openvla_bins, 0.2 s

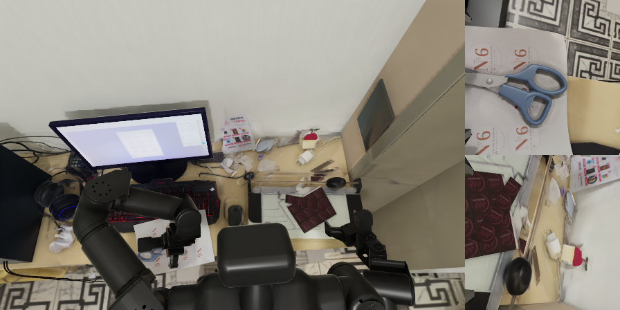R 381 219 1014, -23 -42 88, 95 -30 10, 107. L -238 361 1063, -34 49 80, -20 -87 45, 101. Camera 1166, -2 -44 -90

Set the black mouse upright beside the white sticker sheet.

128 128 128 128 128 128 255 128 125 127 128 125 124 255
